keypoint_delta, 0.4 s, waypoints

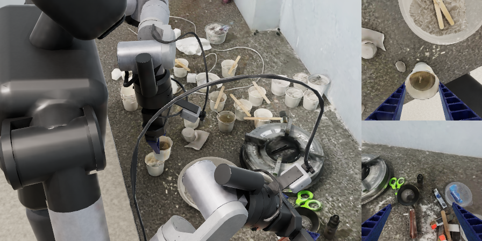R 251 799 538, 72 60 35, 45 -1 -89, 103. L -53 859 803, 12 99 -3, -23 0 -97, 56. Camera 979, 0 70 72, 100 0 0

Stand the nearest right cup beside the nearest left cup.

R500500500500500500500500500 L500509443503500515497499487
